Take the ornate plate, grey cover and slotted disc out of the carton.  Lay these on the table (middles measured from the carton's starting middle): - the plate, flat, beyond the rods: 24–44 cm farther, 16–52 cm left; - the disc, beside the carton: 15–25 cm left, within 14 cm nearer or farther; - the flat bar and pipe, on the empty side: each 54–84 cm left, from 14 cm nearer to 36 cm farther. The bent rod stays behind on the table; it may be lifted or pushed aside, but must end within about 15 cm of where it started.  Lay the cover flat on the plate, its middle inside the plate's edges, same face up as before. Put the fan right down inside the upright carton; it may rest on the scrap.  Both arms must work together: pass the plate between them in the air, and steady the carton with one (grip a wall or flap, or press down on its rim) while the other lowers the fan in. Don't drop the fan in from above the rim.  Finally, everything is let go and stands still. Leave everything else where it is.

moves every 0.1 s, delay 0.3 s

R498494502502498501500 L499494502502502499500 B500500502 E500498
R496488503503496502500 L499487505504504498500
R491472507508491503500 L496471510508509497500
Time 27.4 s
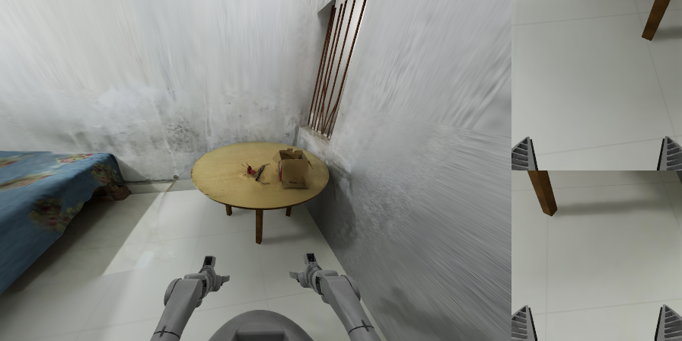C530 R564714353501587549600498502119e555607235 L451715349501588547600499499118e438607234 E500530

R487460511511487505500 L493458514512513495500
R486451512514484506500 L489449516515515495500
R486447513515483506500 L490446516516517495500
R487445512516483506500 L491444516516518494500
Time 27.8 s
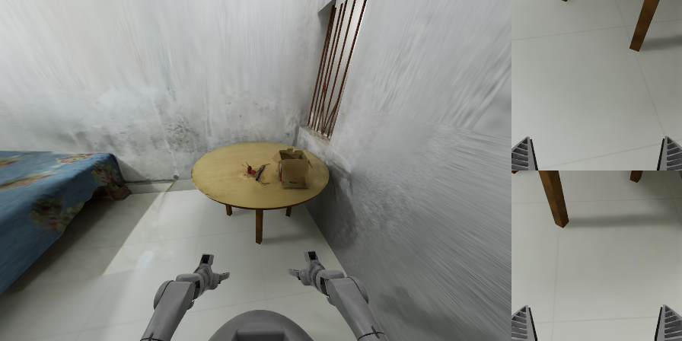C530 R561706355493583556599501511119e559607231 L450707352509584554599495490118e432604230 E500530

R486445512516483506500 L491444516516518494500
R485445512515482506500 L492443516517518494500
R484444513515482506500 L492445515516518494500
R484442513515482506500 L492444516516518496500
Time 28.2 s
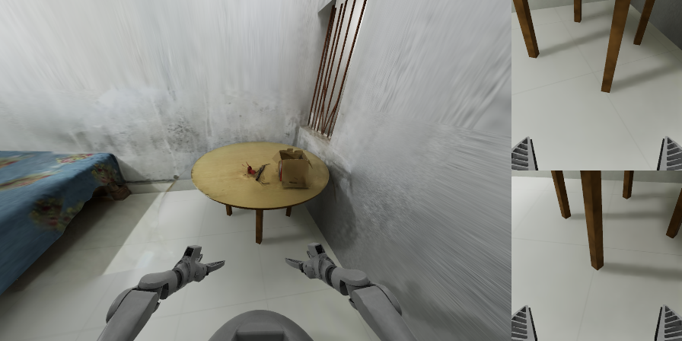C530 R555684361471568568594506534119e572605223 L447684359530568566594491466118e416597224 E500530

R483442512515482507500 L492440519516518497500
R483440512514481507500 L493436520515519499494
R483439511513481506500 L494435521515518501494
R483437510511481505500 L496434521514518504488
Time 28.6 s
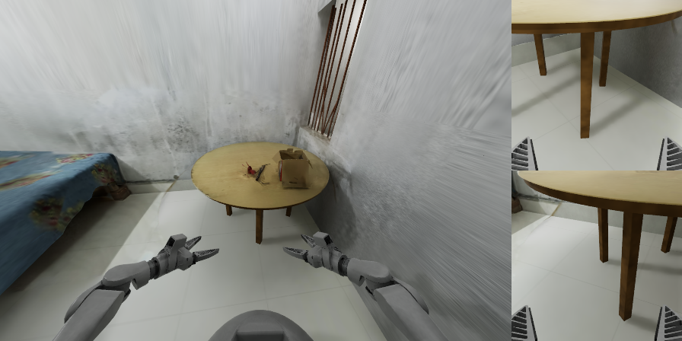C530 R547658367445547569580504560119e584603225 L444659366555547568579496439118e404589227 E500530

R482436508510481504500 L497433519514518506491
R482436506509480504500 L498431519513517510484
R482436505507480504500 L500432519512516512489e474464533
R482436504506480503500 L503431518512517513484e473456535
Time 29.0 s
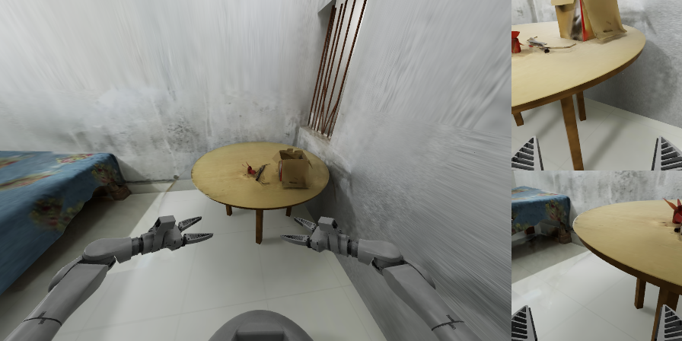C530 R539637369426533559563501578119e591602234 L443637371569539561563509423106e396583237 E500530

R481436503506480502500 L502433516511517514489
R489444501506480497500e531473553 L500432517512516514483
R496451500506480492500e535464554 L502430518512516514489
R511468500507483485500 L502429518512516514483e490447542
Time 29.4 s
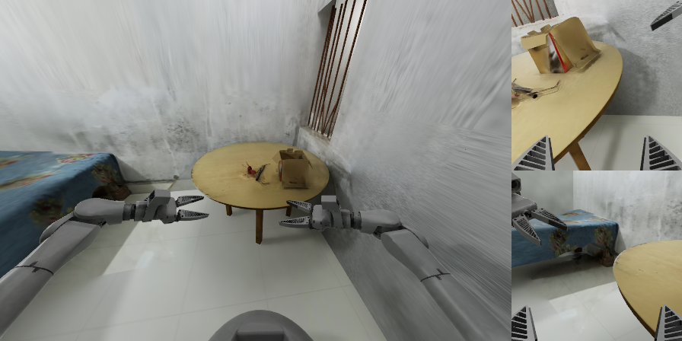C530 R528613365409523535535495594119e598601251 L442612375577543548536532412080e384572249 E500530

R516478499507485482500 L500426520513516514489e491434542
R521492497505488479500e539447527 L494428519513514513485
R527496498506490478500e540441520 L493426520513512512491
R529499501508491477500 L494440517511508509492
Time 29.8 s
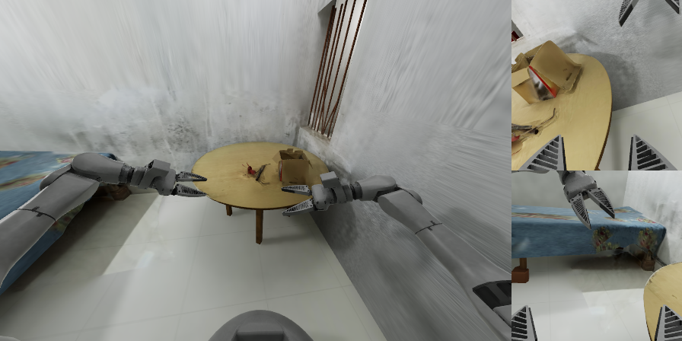C530 R527601363407534514511487599119e607590267 L446592379578551536511546412060e381557262 E500530

R526498502508490478500 L493448514510506506500e502453515
R519498502509488479500 L495463509507503503500
R516491508511487481500 L496476506505500501500
R508487512512485483489 L499492501
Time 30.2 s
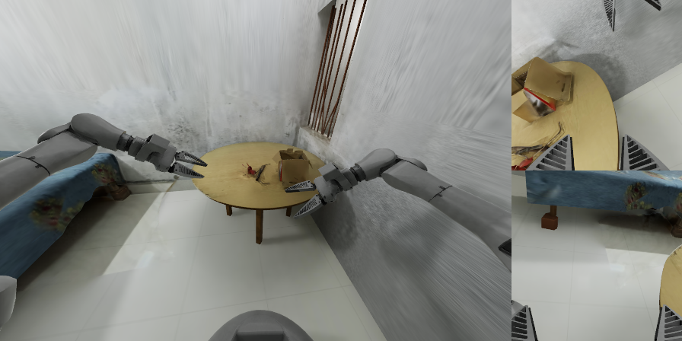C530 R535604360420559503490482598119e619571276 L446575383576558529490554416046e381535274 E500530

R503483516513484484489 L501499500
R497479520514483486488
R493480521513482487494
R488483519512480488488
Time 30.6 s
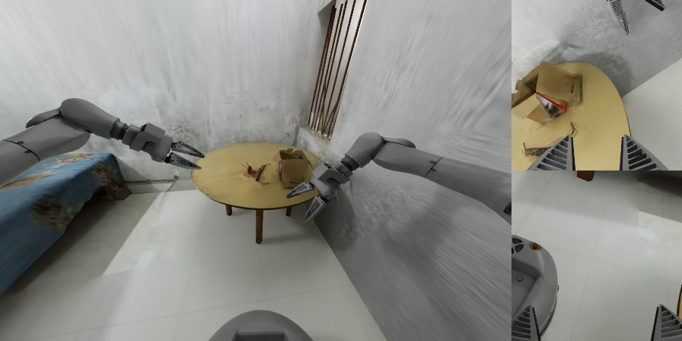C530 R540608359441580494462479590107e621552286 L444568385575558531488558420045e381529275 E500530

R485482521512480489492
R482485519511479490486
R481488518510479490491 Le500493501
R479489518510478490486 Le500493501
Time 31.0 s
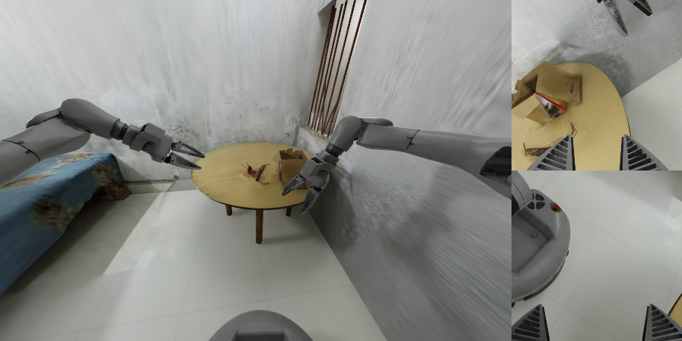C530 R537605364455589493440476576093e616539297 L444568385575558531488558420045e381529275 E500530

R478490518510478491491 L499493501
R478491517509478491485 L500496500
R479493516508478490491e459477522
R479492516509478490486
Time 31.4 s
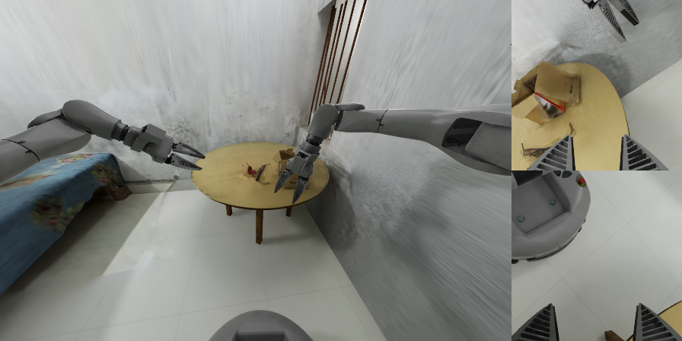C530 R530602371470595495418477552074e605529308 L444568385575558531489558419045e381528275 E500530

R477491517510478491491
R477493516508478491485
R478494515508478491491e452488512
R480494514508479491488
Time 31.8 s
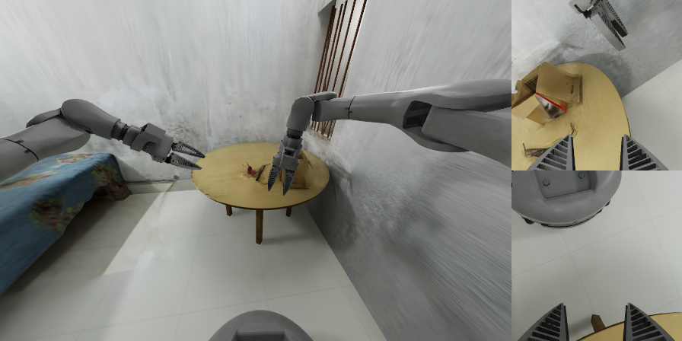C530 R521599378485599500403485519051e587521317 L444568385575558531489558419045e381527275 E500530

R480493513507481492493
R485496509505487494493 Le500494501
R491499504503492496500e481490500 Le500493501
R496500502501496499500e492489499 L499496501
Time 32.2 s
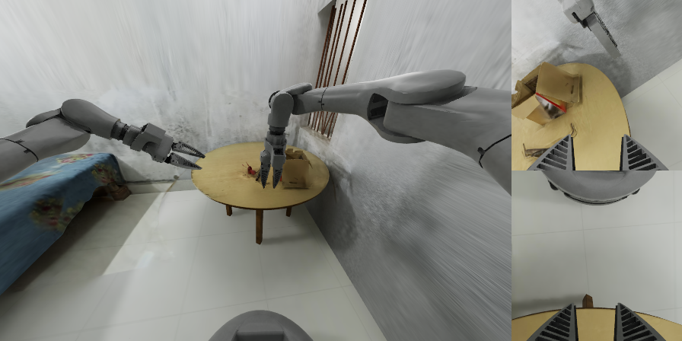C530 R514597383495600507400495493035e573518321 L444568385575558531488558419045e381527275 E500530

R496495502 L499498501
R498498500
hold
hold
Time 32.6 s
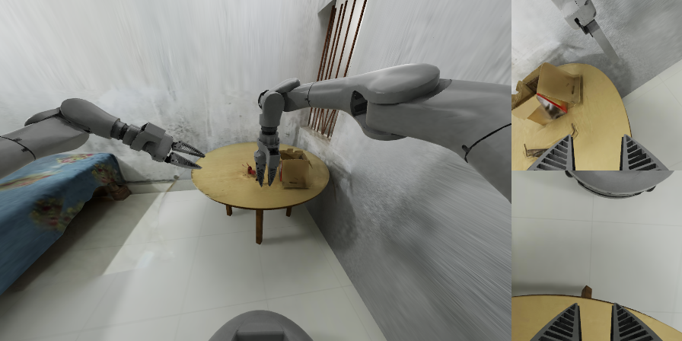C530 R511597385498599510401500483030e565517321 L444567385575558531488559420045e381526275 E500530

hold
hold
hold
B505499499
B510499498
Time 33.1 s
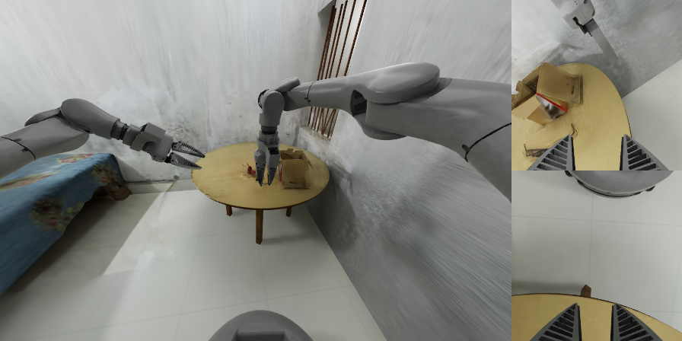C530 R511596385498599511402500483030e565516322 L444567385575558531488558420045e381526276 E500530

B515498497
B519497497
B521496497
B521496496
B522496496
B522496496
B522495496
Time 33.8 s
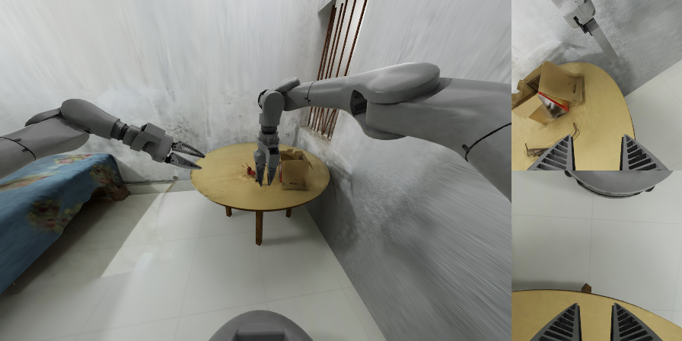C529 R511594386498599510402500481030e566514324 L445565385575558533490558419045e383523274 E500530

B522495496
B522495496
B522495496
B522496496
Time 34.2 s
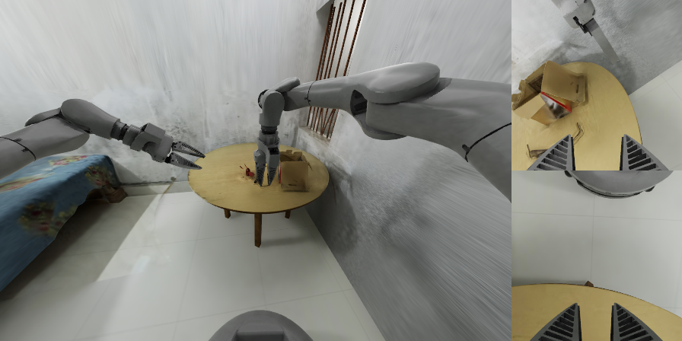C529 R509598389498599510402500482030e563518326 L443569388575558532489558420045e380527278 E500530

B522496496
B522496496
B522495496
B522495496
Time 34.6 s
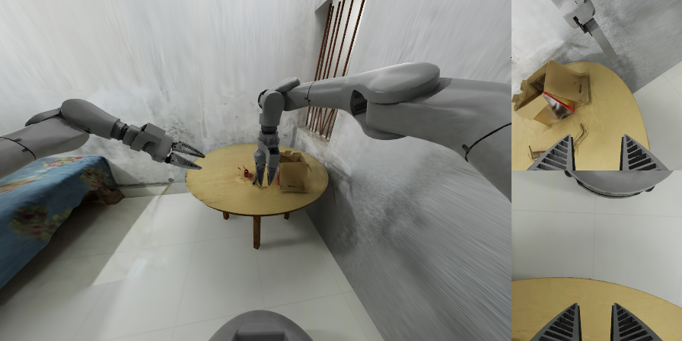C529 R510594386498599510402500481030e565514324 L444565386575558532490558420045e382523275 E500530

B522495496
B522495496
B522496496
B522496496
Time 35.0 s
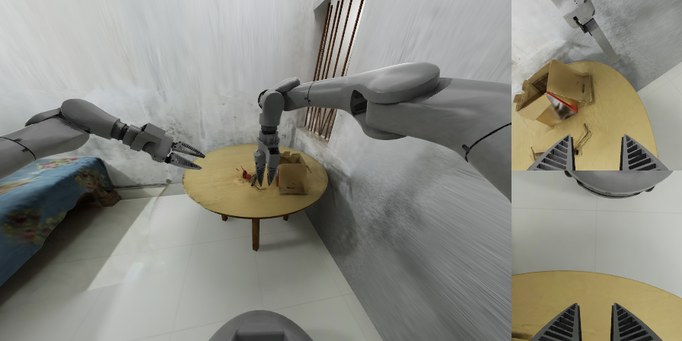C530 R512595390498599510402500482030e566515327 L446566390575558532489558420045e383524280 E500530

B522496496
B522496496
B522495496
B522495496
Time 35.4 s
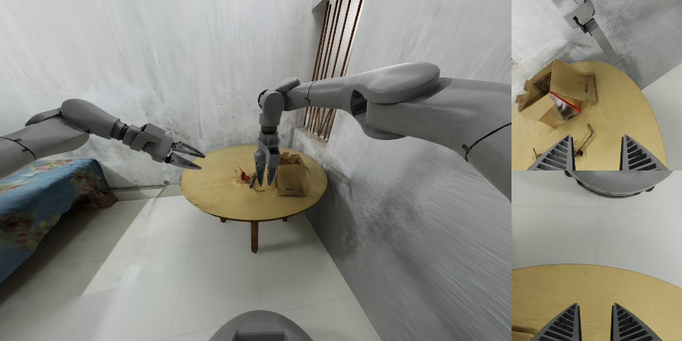C530 R512596384498599510402500482030e566516321 L445568384575558532489558420045e383526273 E500530

B522495496
B522495496
B522496496
B522496496
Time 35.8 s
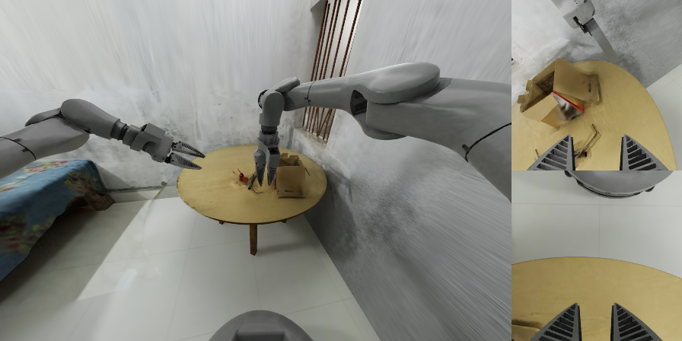C530 R509595385498599510402500482030e563515322 L443566385575558532489558420045e380524274 E500530

B522496496
B522496496
B522495496
B522495496
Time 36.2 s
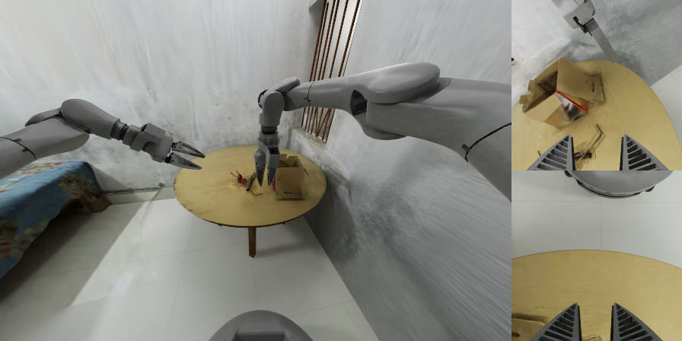C530 R510592384498599510402500482030e564512321 L444563384575558532489558420045e381521274 E500530

B522495497
B522495497
B522496496
B522496496
